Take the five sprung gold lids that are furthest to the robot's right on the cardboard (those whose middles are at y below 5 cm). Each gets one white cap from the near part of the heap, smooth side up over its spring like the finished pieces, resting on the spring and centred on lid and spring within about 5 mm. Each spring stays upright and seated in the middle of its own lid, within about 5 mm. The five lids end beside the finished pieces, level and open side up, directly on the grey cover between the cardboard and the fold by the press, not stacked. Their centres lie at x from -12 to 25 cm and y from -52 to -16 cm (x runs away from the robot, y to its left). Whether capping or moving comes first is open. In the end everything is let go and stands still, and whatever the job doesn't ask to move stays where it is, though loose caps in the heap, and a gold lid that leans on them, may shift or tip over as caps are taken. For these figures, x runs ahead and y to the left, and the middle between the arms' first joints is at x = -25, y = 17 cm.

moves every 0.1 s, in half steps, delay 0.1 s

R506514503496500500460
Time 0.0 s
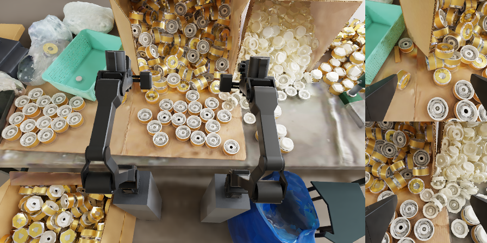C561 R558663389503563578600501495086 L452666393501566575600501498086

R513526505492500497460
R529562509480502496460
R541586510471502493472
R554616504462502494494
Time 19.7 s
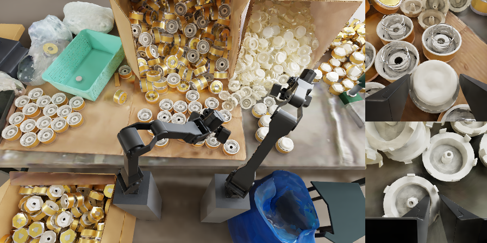C561 R638734418520588544591501459009 L539722371541568560583501444056

L500506500
R498488496 L500502500500500500513
R499480494 L498502498500500500513
R495450489 L498502500500500500509
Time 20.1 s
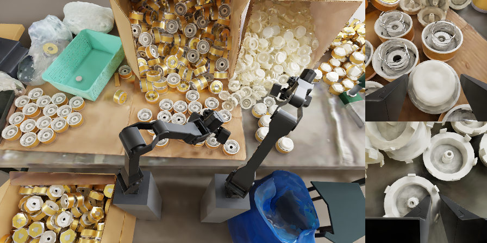C561 R638733417519588544591501459008 L539723371541568560583501444066

R489426487502500502500
R464406494505504507500 L500492498
R443400504509508511500 L498484496
R410404514512512517500 L498466496
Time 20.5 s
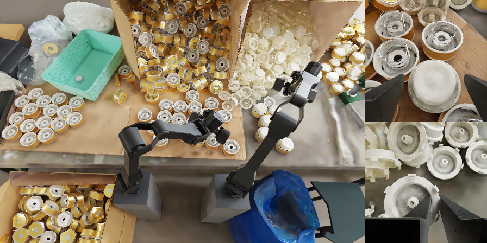C561 R634718416518587545590504457008 L539723371541568560583501444070

R394406517516514520500 L494456495
R382414513516514524500 L496452498500496486500
R379418507513514526500 L500454498497492474500
R380420497511514527500 L504448502491486453500
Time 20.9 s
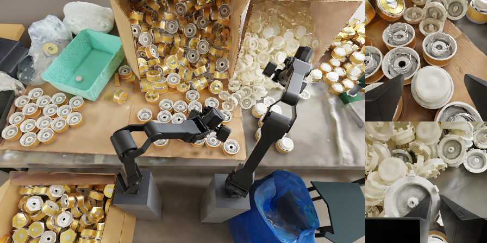C561 R613699419511585552584520450008 L539714371543566561583496445070

R380422489511514527500 L505440507489484438500
R380426479509514529500 L502428504486484428500
R380430473509512529500 L496420502484486424500
R383434463507512531500 L488416495484492424500
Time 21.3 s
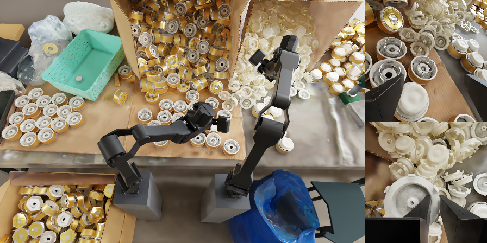C561 R589683417501582557573538443008 L540701372561548563579456457070

R388436458505512531500 L483414490484496424500
R393440450503512532500 L474412483484502426507
R395442445503512532500 L470410481486504428507
R400448437501512532500 L463412472487508430505
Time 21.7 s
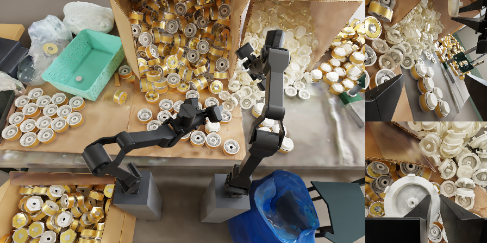C561 R566670408489580559558554439008 L537683370577518561546417467074

R403450431499512532500 L457412465487514432500
R410454424497510532500 L448420458489518436500
R414456420496510534500 L447422450491522439500
R423462415494510534500 L442428441494526443500
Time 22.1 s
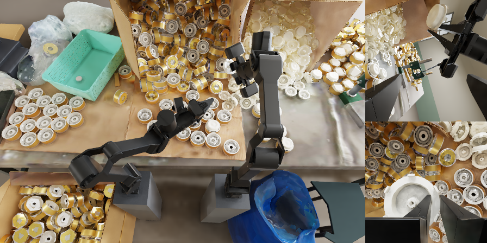C561 R547660394477577560540563434008 L528665363583485554500404473077

R427466412492510533500 L438432437496528445500
R434470406490508533500 L444448440497526455500
R440472405490508533500 L452456445498524464500
R448476402487508531500 L466476460500518478500
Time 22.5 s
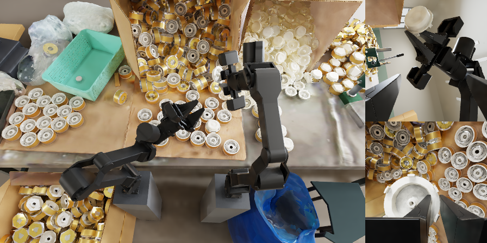C561 R533653376464573558520566428008 L517652351580457541461410480077

R452480400487508531500 L477486471501512486500
R462486401485508531500 L488494485501506494500
R468490404483508530500 L495498493
R478494425486504523500
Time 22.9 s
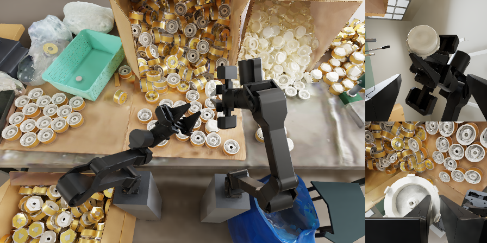C561 R524649356453570553502561421008 L513648346579449535452414483077

R486496444490502517500
R493498467495502510500
R496498479495502506500
R499500492
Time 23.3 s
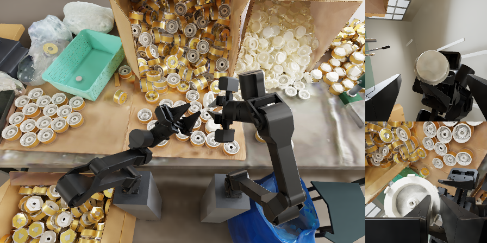C561 R521648346447569549494555417008 L513648346579449535452414483077

hold
hold
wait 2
L506496503
L512492505
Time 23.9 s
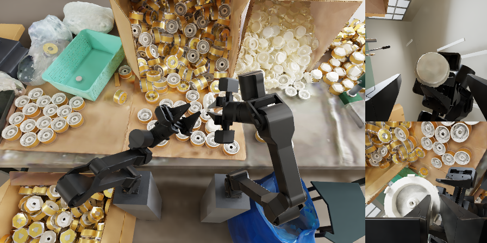C561 R521648345447569549493554416008 L513648346579449535452414483077

L525482509500502500500
L535476514
L537474514500500502500
L533476514
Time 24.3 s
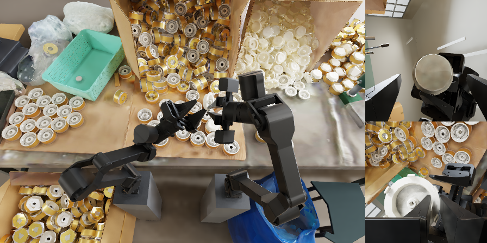C561 R521648345447569549493554416008 L518645348580450534452414484077

L523486509
L512492505
L502496502500500500476
L500498502500500500476
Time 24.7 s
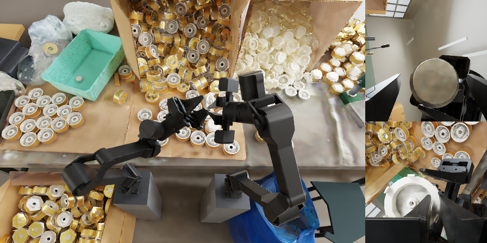C561 R521648345447569549493554416008 L523642349580451534453413484071

L500500502500500500489
hold
hold
hold
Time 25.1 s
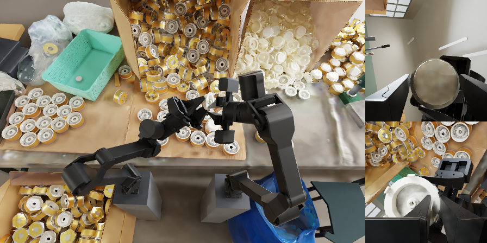C561 R521648345446569549493555416008 L523643349580451534453413484056

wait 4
R500500500502498500515 L500502498
R500500500502500500515
R500502500500500500510
hold
L483510506
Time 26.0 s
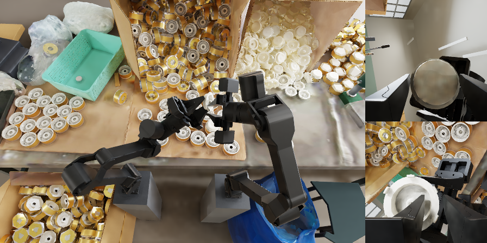C561 R521648345446568549493555417021 L522642349580451534453413484056

L466516512
R511498507500506500500 L468514513
R523500514500514500500 L479508508500502502500
R560506537502532496500 L492504503
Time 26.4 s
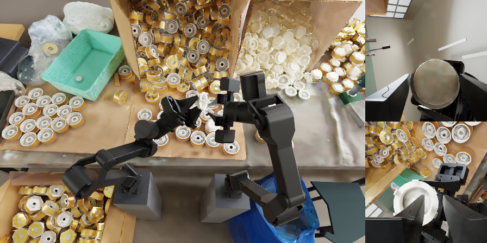C561 R523648346448568551491555417021 L517645352580451534453413484056

R593514556501544490500 L498502500
R582532563503524476500 L502502496
R554550558504498464500
R526574555503470454500
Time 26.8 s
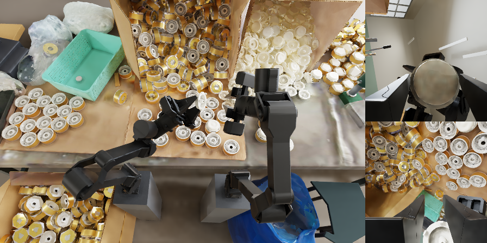C561 R537652357465572560482558421021 L517645352581451533454413484056

R508586553502454448500
R499596548498444445540
R498596542498444447540
R498598534497440449540
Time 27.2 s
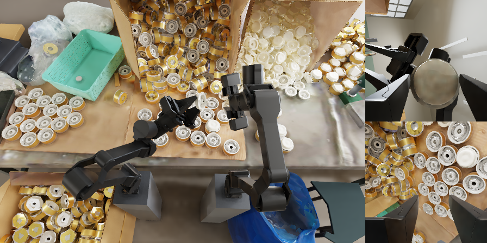C561 R539670366474582551528557423046 L517645352581451534454413484056

R497600528495438449520
R496602520495436451507
R497604514493434451500
R500604504491432453500
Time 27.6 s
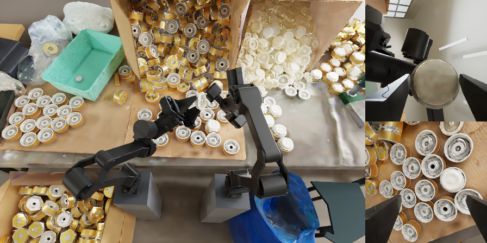C561 R538690371483591539575538446076 L517645352581451534454413484056

R498602500491430455500
R501592492490436463500
R501582488489440467500
R503558490493456475500
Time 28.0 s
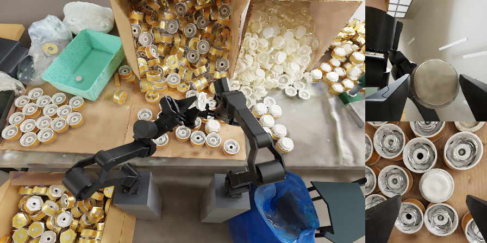C561 R538709370493596527599511487076 L517645352581451534454413484056

R503538492494470483500
R502520496497486492500
R500512496498492496500
R500502500
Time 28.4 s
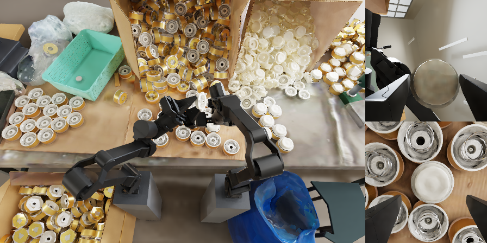C561 R538716368498597523600501506076 L517645352581451534454413484056

hold
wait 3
R500510502
R500518504
R499536508
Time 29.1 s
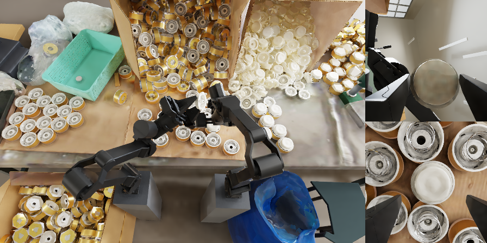C561 R538718368498597523600501506076 L517645352581451534454413484056

R500550514
R499558514
R498556516
R499540510
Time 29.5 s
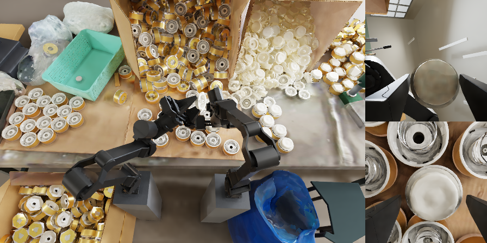C561 R538727371498597523600500506076 L517645352581451534454413484056

R499526506
R502512502500502500486
R500504500500500500486
R500500500500500500494
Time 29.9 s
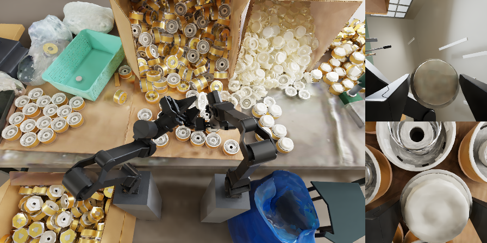C561 R538732372498597523600500506068 L517645352581451534454413484056

R500500500500500500495
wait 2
R500500500500500500506
hold
R500488500
R500476500
R502446500 L507504511502496504500
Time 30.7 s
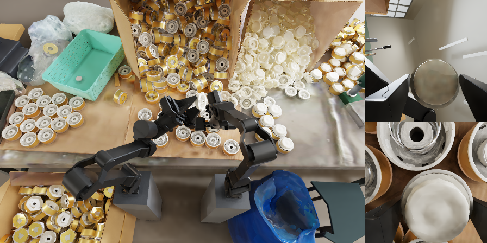C561 R538731372498597522600500506067 L517645352581451534454413484056

R504426500 L514510518503492510500
R524428501500506500500 L532526538505484525500
R544442501500512500500 L547540553508478535500
R576468500500520500500 L557556565511474547500
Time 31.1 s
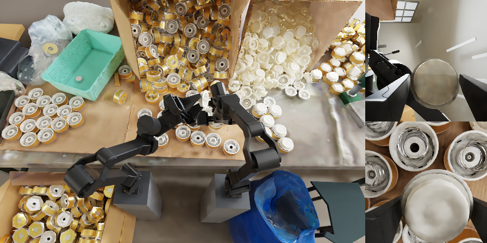C561 R541718372499597522600500503067 L521649357583460538465409479056

R600486503500526500500 L561568565514472556500
R622496503500530500500 L560578561517476562500
R630496504500532500500 L556584556519482566500
R637498503500534500500 L549586548521488569500
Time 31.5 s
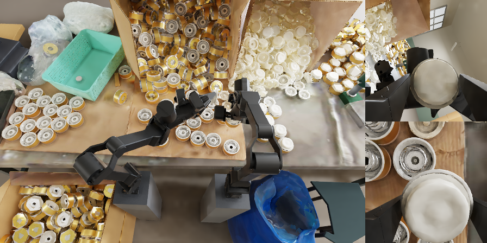C561 R562715373503597522599500484067 L533663369586489550508406466056

R635498502502534498500 L546588539521492569500
R635498502500534498500 L537592530521500571500
R637498503500534500500 L531594526520504573500
R637498503500536500500 L524596517522510575500
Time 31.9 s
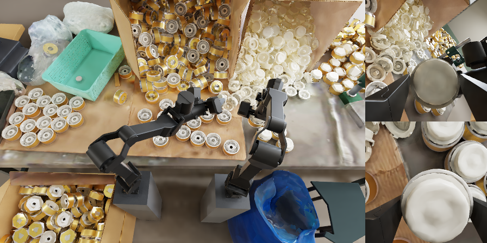C561 R589715374509597521592500461067 L541682376582523552550427454056

R635498502502536500500 L519596510522516575500
R633496502500534500500 L510594503520524575500
R635496502500534500500 L502590498518528576500
R618498503500530500500 L497578494515528568500
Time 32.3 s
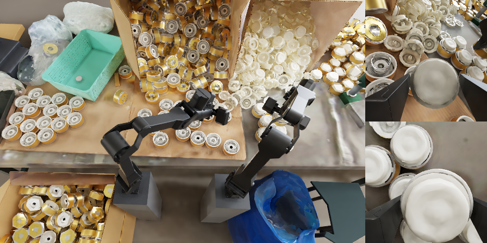C561 R617715375513597518580501440067 L543701378568556547570467437056

R604500501500526500500 L495564491510526557500
R572520502500518500500 L495544491506520539500
R550540499500514500500 L495528493505514525500
R522558500500506500500 L496514498503508512500
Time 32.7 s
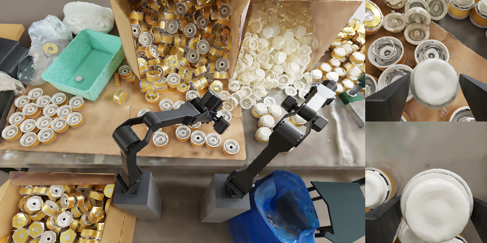C561 R635718375516597516569501428067 L542713376553575541564496423056

R510564503 L500506498501504506500
R502548502
R502528502
R500510500
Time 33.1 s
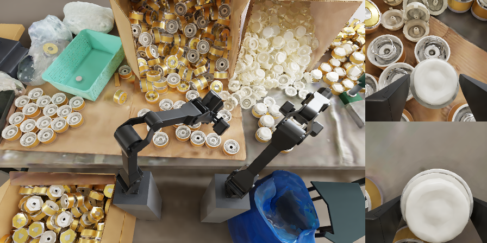C561 R637729375516598516568501427067 L541714376551576540563499422056

R500504500
hold
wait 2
R500506500 L508504505
R502510500 L515504512498502500500
